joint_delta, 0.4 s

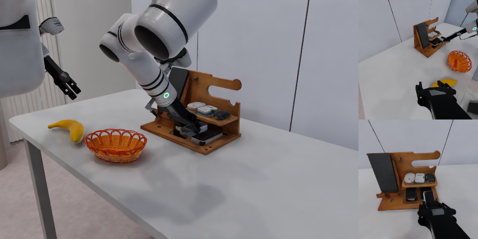R joints 35 105 -147 -93 -2 70 86, 414 -135 67, 64 -1 -77, -1 -100 0, 38. L joints 8 -70 113 112 113 41 -157, 293 252 119, 44 -37 -82, -65 -76 0, 61. Camera -152 -612 371, 69 63 -35, 67 -74 0

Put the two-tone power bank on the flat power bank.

R503504501505498496500486 L500500500500500500500501
